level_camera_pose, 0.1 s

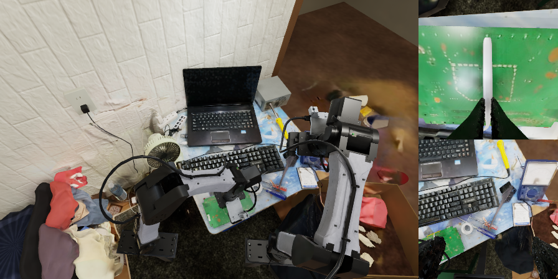R 299 588 351, 0 89 46, 100 3 -5, 94. L 82 865 265, 1 100 1, -93 1 -36, 9. Camera 898, 1 84 54, 100 -1 0
R575647338500589546600503495094 L520716316501600501407501464009

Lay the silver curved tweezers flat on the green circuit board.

L519718315499600500407499464004
